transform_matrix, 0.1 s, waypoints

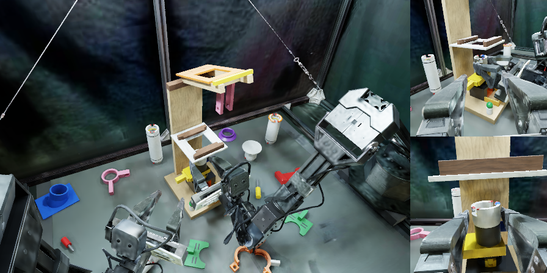R 217 -6 118, 95 14 27, 14 -99 -1, 39. L 111 108 150, 67 -72 17, -73 -68 0, 45. Camera -225 189 633, 67 -32 -67, -42 -91 1
right matrix: -0.270 0.145 0.952 0.217 -0.047 -0.989 0.137 -0.006 0.962 -0.007 0.274 0.118; gripper: 0.039
left matrix: -0.112 -0.734 0.670 0.111 0.122 -0.679 -0.724 0.108 0.986 0.001 0.165 0.150; gripper: 0.045

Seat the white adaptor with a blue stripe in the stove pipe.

right matrix: -0.271 0.150 0.951 0.217 -0.045 -0.989 0.143 -0.006 0.961 -0.004 0.275 0.117; gripper: 0.050
left matrix: -0.112 -0.735 0.668 0.111 0.124 -0.678 -0.725 0.107 0.986 0.001 0.167 0.150
